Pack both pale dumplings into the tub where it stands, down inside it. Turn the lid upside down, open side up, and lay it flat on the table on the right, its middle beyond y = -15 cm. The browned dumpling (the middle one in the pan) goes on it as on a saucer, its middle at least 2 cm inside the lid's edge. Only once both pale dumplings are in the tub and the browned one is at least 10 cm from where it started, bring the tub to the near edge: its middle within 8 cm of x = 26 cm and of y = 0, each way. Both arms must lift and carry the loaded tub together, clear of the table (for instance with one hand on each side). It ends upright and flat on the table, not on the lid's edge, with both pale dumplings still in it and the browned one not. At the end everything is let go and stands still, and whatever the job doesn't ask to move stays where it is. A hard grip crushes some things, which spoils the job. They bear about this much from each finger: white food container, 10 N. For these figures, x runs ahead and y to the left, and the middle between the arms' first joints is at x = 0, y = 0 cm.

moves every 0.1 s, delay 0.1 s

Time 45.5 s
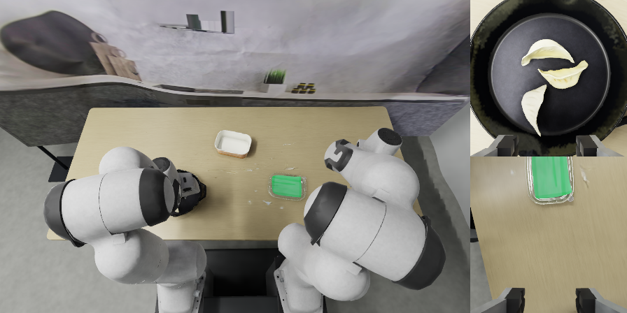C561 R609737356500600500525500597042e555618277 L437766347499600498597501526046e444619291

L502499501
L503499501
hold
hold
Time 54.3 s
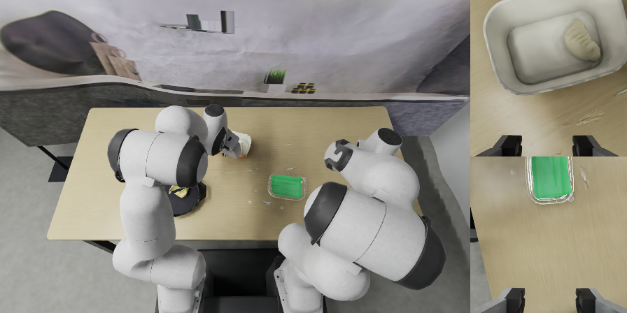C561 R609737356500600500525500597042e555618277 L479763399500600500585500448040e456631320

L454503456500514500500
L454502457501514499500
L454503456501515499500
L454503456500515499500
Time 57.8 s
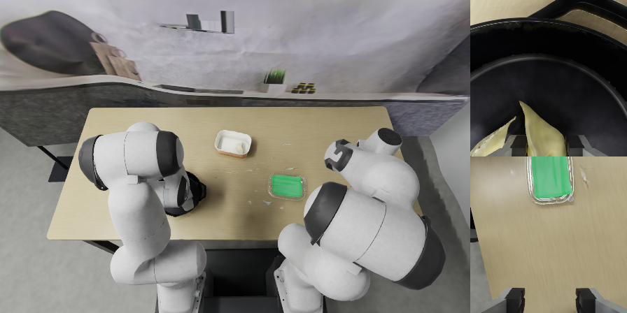C561 R609737356500600500525500597042e555618277 L441784360500600501544500410028e443630319

L500487500
L500473500
L505453499
L509445499
L529456500
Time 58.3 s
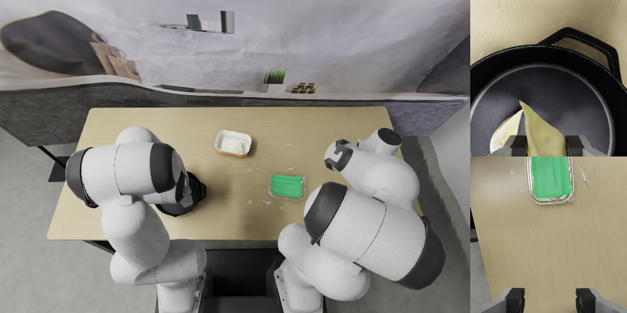C561 R609737356500600500525500597042e555618277 L442771360500600501544501410028e444624308

L545471501
L562491502
L566497504
L567499505
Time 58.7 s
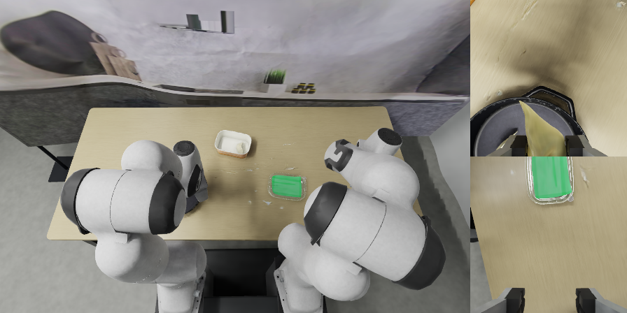C561 R609737356500600500525500597042e555618277 L462760361500600501544501410028e450619292

L567500505
L566501505
L566503505
L566505505
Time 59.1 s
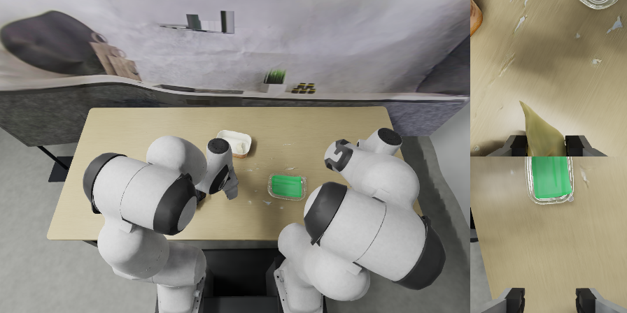C561 R609737356500600500525500597042e555618277 L489760363501600501544501410028e456621298

L566505505
L566506505
L567507505
L566510506
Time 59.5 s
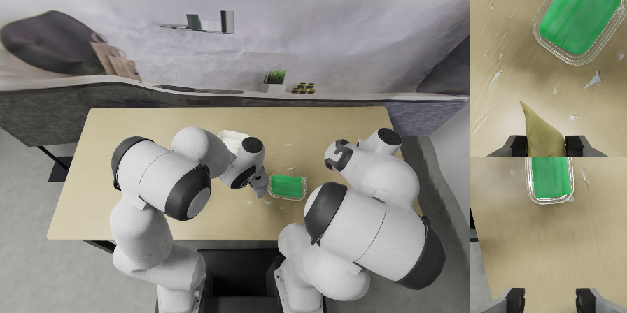C561 R609737356500600500525500597042e555618277 L517762364501600501544501410028e463626308

L566510506
L560509506
L557508505
L540506504
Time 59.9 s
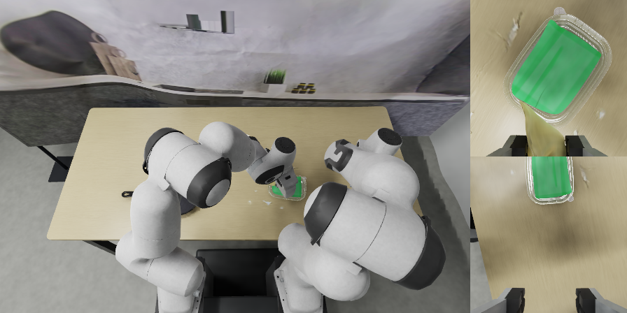C561 R609737356500600500525500597042e555618277 L543765366501600501544500410028e474633317

L527505504
L510502502
L503501501
hold
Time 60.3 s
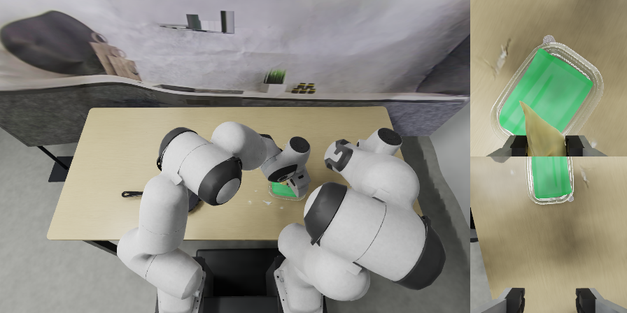C561 R609737356500600500525500597042e555618277 L553767367500600501544501410028e479638321

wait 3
L506512503
L512524506
L515537507
L513541506
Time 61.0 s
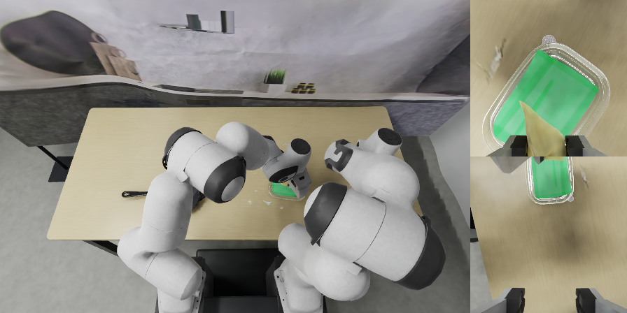C561 R609737356500600500525500597042e555618277 L555773368500600500544500410028e482642323

L506530504
L503520503
L501506502
hold
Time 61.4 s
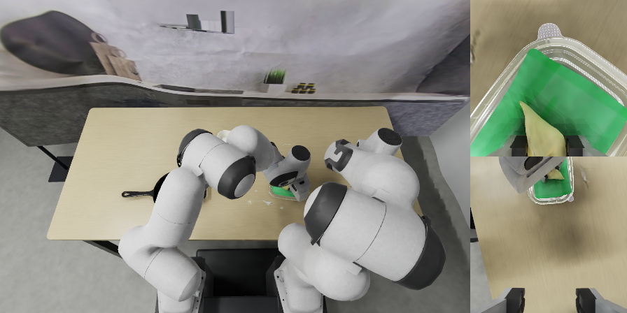C561 R609737356500600500525500597042e555618277 L558784369500600501544500410028e487651328

L500501500500500500522
L500501500500500500522
L500500500500500500514
hold
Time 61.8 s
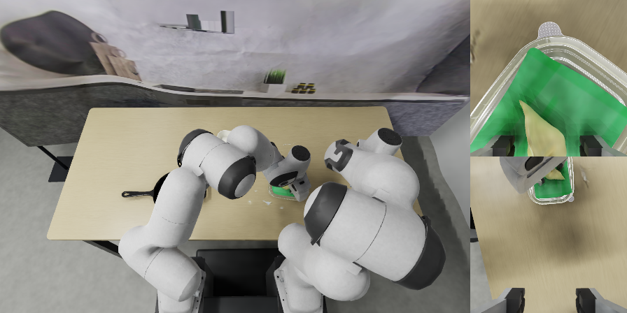C561 R609737356500600500525500597042e555618277 L558785369500600501544500410051e488651328

hold
hold
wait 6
L500486500
L500471500
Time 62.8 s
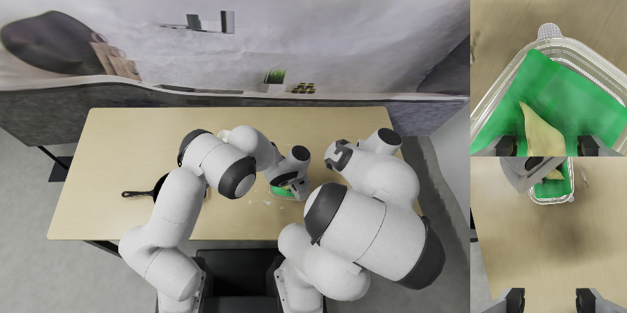C561 R609737356500600500525500597042e555618277 L558784369500600501544501410048e487649328

L494451499
L488444499
L468457499499502500496
L452473498
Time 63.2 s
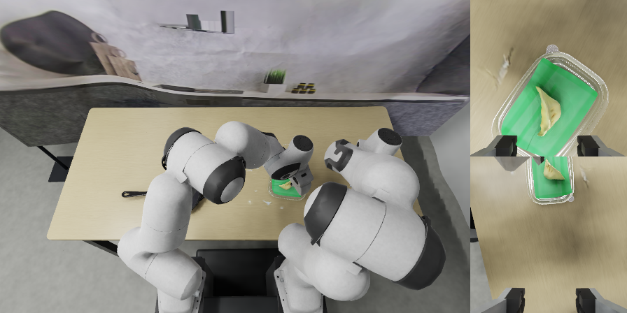C561 R609737356500600500525500597042e555618277 L554765370500600502544501410047e479639321

L437492497499502499500
L434496498499503498505
L432498498500503499500
L433498498500503499500
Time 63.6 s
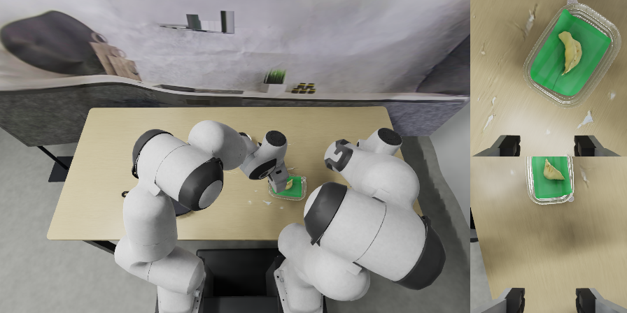C561 R609737356500600500525500597042e555618277 L529761369500600501541501409043e467629313

L433499498500503499500
L433500498500503499500
L433501500500503499500
L433502499500503499500
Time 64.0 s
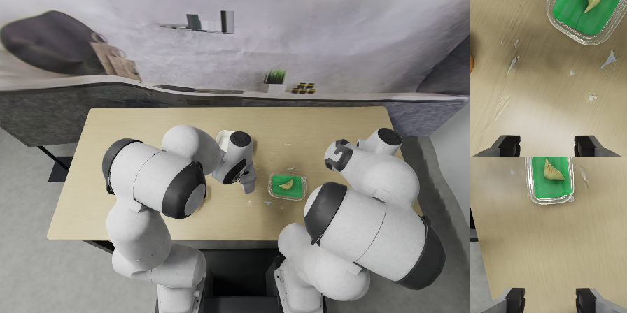C561 R609737356500600500525500597042e555618277 L500760369500600501537501407043e458623305

L434503499500503499500
L433504500500503500500
L433506500500503500500
L433507501500503499500
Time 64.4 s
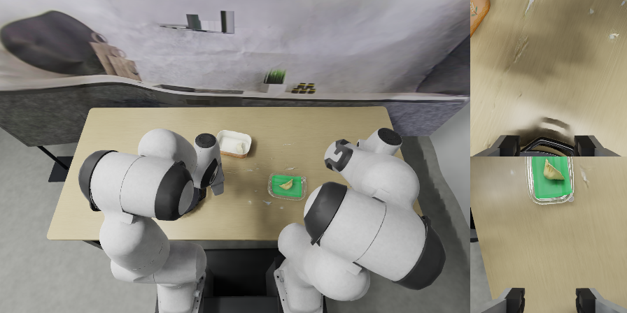C561 R609737356500600500525500597042e555618277 L468762368500600500533500405043e451621301

L433507500501503499500
L433507500501503500500
L438508500500503500500
L442508501500503500500
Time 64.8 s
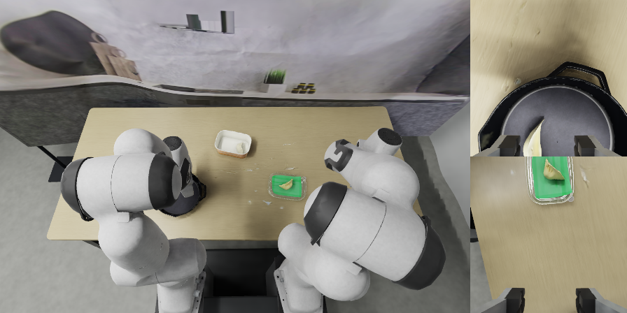C561 R609737356500600500525500597042e555618277 L440765367500600500529500404043e444622302

L459506502
L472504502
L490502502
L497501502
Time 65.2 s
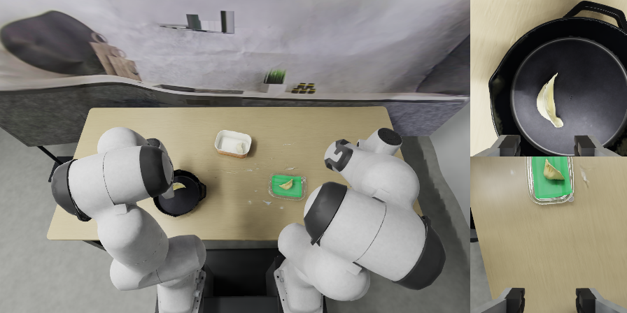C561 R609737356500600500525500597042e555618277 L427767367500600501528501404043e440623305

hold
hold
hold
hold
hold
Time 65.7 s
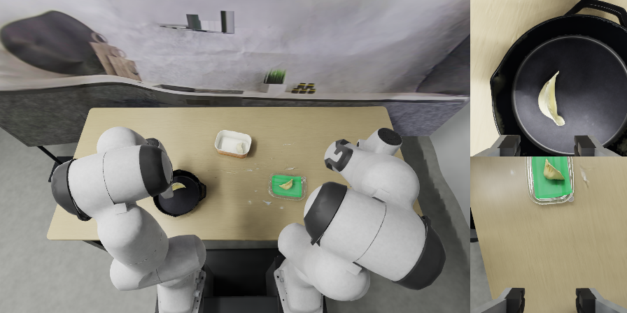C561 R609737356500600500525500597042e555618277 L427767368501600501528501404043e440624307

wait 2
L506508502500493500500
L512517504500486500500
L515531505500486500500
L511538504500488500500
L502534502500494500500
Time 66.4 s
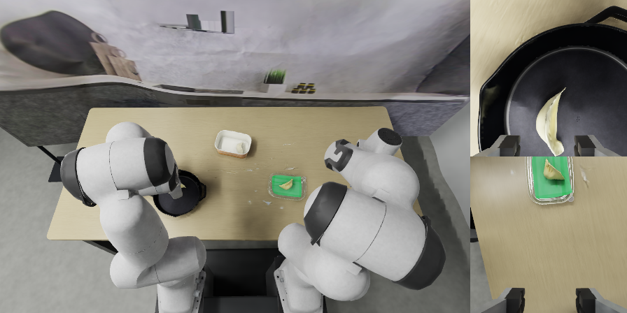C561 R609737356500600500525500597042e555618277 L432778369501600501546500411043e439628316

L500526502
L498510502
L499502500
L499498500500500501495
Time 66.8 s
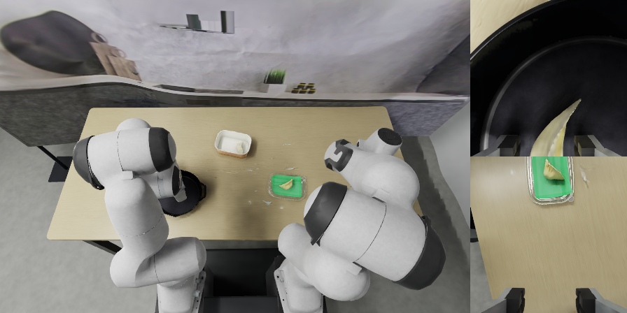C561 R609737356500600500525500597042e555618277 L432785370501600501547500412043e438634325

L500499499500500501495
L500499499500500500494
L500499499500500500494
L499499499500500500494
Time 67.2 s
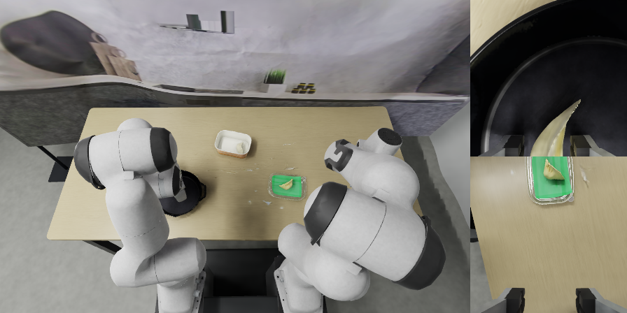C561 R609737356500600500525500597042e555618277 L432784370501600501547500412031e439634325

L500499499500500500494
L501500500500500500494
L500500500500500500494
L500500500500500500494
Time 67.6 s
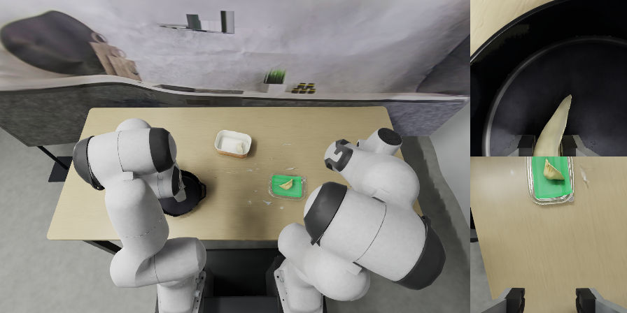C561 R609737356500600500525500597042e555618277 L432784369501600501547501412020e438633325

L500500500500500500495
L500500500500500500495
L500500500500500500507
hold
hold
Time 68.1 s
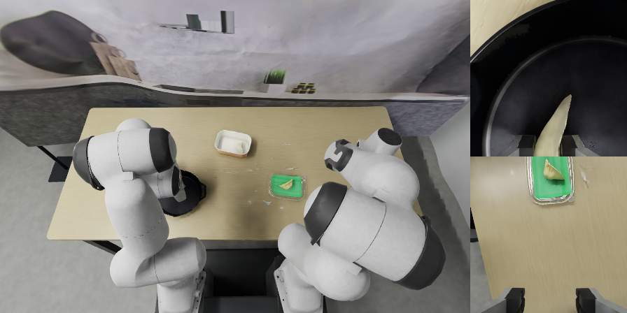C561 R609737356500600500525500597042e555618277 L432784369501600501547501412019e439633324

hold
L500487500
L500474500
L503454503500499500500
L506446504499497500500
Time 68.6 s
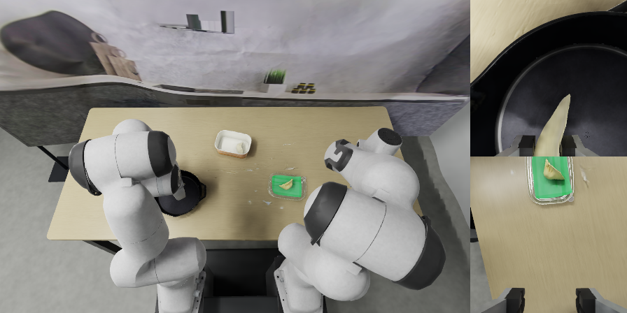C561 R609737356500600500525500597042e555618277 L432775370500600501547501412019e440628316

L519456515499492500500
L531472524499488500500
L544493536500485500500
L545501540500483500500
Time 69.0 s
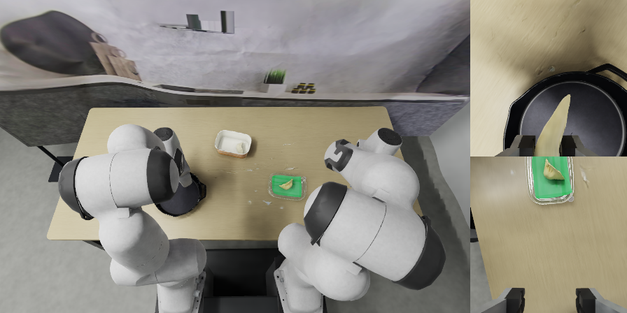C561 R609737356500600500525500597042e555618277 L441761377500600501558501419019e445622305

L545503542500483500500
L545502541499482500500
L545501541499482500500
L545502541499482500500
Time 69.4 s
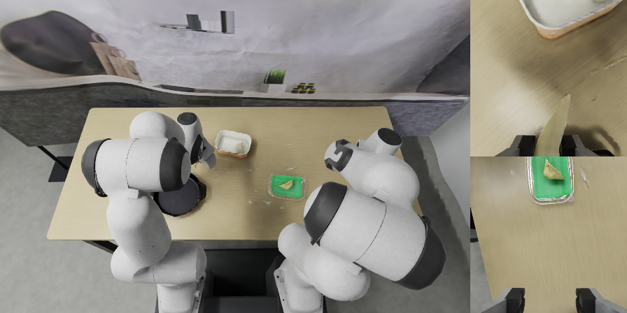C561 R609737356500600500525500597042e555618277 L461762394500600501578500437019e450627315

L545502542500482500500
L545501542500482501500
L541501538500484501500
L538501536499486501500
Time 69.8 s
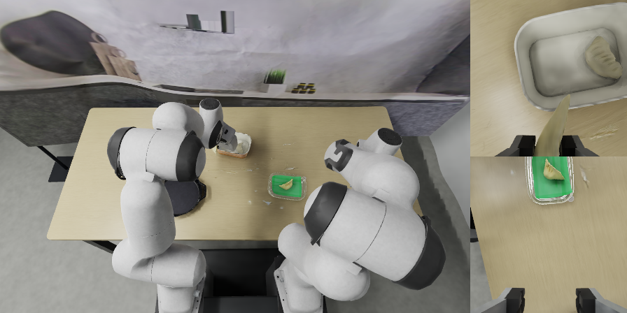C561 R609737356500600500525500597042e555618277 L480763411500600501592500460019e456634326

L526501526500489500500
L518501519500493500500
L506500507500496500500
L501499502
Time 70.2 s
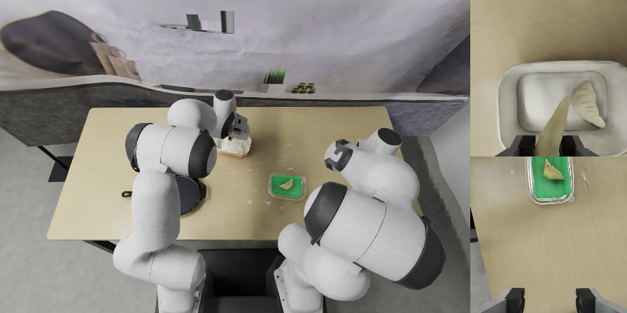C561 R609737356500600500525500597042e555618277 L490763421499600501596501473019e462640331

hold
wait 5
L502513507
L503526513
L503542512
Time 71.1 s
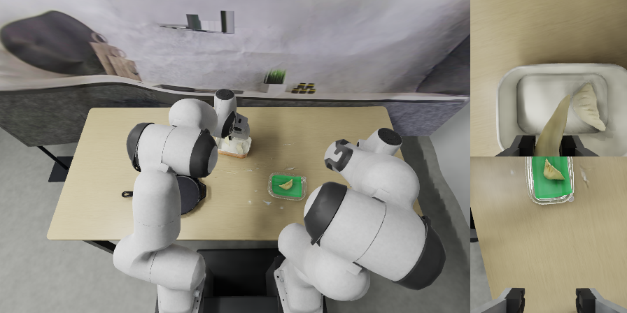C561 R609737356500600500525500597042e555618277 L490767422499600500596501474019e463643334

L502547507
L501534502
L501522503
L500507502
